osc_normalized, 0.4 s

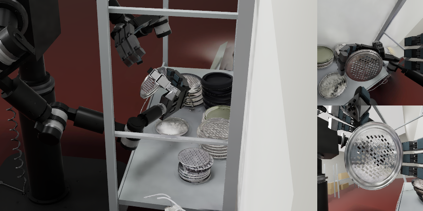R 440 27 294, -82 46 36, -14 -76 64, 95, tips -105 -39 145, -148 -158 133, -125 -181 132, -97 -198 125. L 364 70 336, 57 -26 -78, 27 -84 48, 114, tips -112 42 144, -161 174 129, -136 197 128, -108 214 121. Camera 724 -1756 1183, -13 86 -49, 99 15 0

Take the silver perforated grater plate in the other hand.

[0.159, -0.130, 0.082, 0.322, 0.413, -0.002, -0.63, 0.000, 0.000, 0.000, 0.000, 0.000, 0.000, 0.000, 0.000, 0.000, 0.000, 0.000, 0.000, 0.000, 0.000, 0.000, 0.000, 0.000, 0.000, -1.00, 0.000, 0.000, 0.000, 0.000, 0.000, 0.000, 0.000, 0.000, 0.000, 0.000, 0.000, 0.000]
